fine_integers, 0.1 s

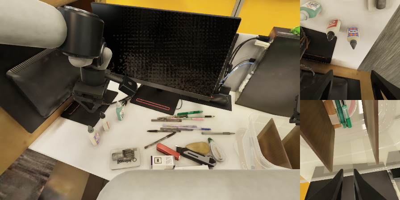R 338 -402 156, 27 -12 -96, 48 88 2, 14. L 360 224 219, 1 26 -97, -100 3 0, 55. Base. Camera 61 60 538, 69 0 -72, 0 -100 0
33815,-40165,15573,7146,27577,-735,1416,36031,22362,21926,-20521,21059,2640,5473,0,0,0

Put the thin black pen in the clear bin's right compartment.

34705,-37251,15508,8439,27258,-852,1353,36040,22363,21931,-20517,21048,2632,5562,0,0,5
